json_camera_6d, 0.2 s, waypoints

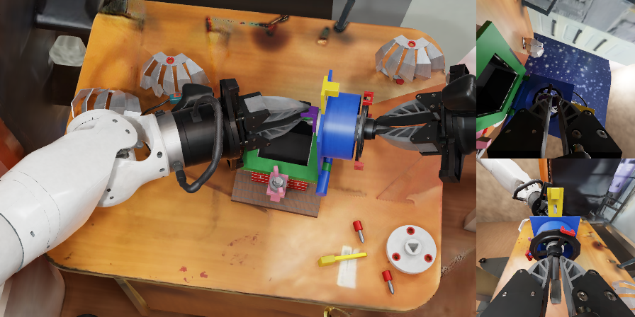R 184 -34 832, -82 5 56, 20 -90 38, 12. L 78 -58 838, 96 -26 14, -6 -63 -78, 6. Camera 924, 0 -39 -92
{"right": {"position": [0.184, -0.034, 0.832], "rotation": [-0.528, -0.426, -0.734, 0.202, -0.903, 0.379], "gripper": 0.012}, "left": {"position": [0.078, -0.058, 0.838], "rotation": [-0.284, -0.735, 0.616, -0.057, -0.629, -0.776], "gripper": 0.006}}

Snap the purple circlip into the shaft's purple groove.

{"right": {"position": [0.184, -0.034, 0.832], "rotation": [-0.520, -0.425, -0.741, 0.197, -0.903, 0.381], "gripper": 0.029}, "left": {"position": [0.078, -0.057, 0.840], "rotation": [-0.287, -0.736, 0.613, -0.066, -0.623, -0.779], "gripper": 0.019}}
